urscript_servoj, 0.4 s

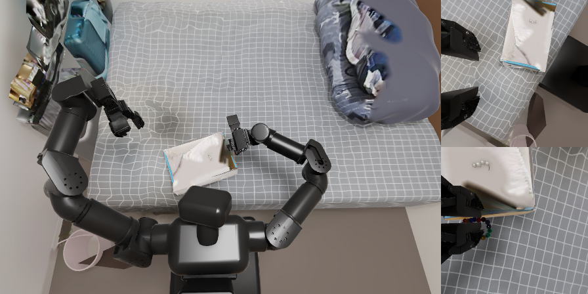R joints -89 -46 90 -104 -153 42 -73, 447 -122 211, 24 5 -97, 23 -97 1, 10. L joints -158 37 -162 -75 52 -56 -92, 425 325 484, -10 -3 -99, -49 87 2, 50. Camera 7 -39 1360, 36 -1 -93, -2 -100 0
servoj([-1.5560, -0.8037, 1.5668, -1.8208, -2.6716, 0.7296, -1.2681]) # right
rq_move(225) # right
servoj([-2.7581, 0.6476, -2.8251, -1.3070, 0.9105, -0.9716, -1.6126]) # left
rq_move(102) # left

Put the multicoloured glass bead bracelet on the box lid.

servoj([-1.5777, -0.6809, 1.5558, -1.8469, -2.7419, 0.6473, -1.3440]) # right
rq_move(255) # right
rq_move(99) # left
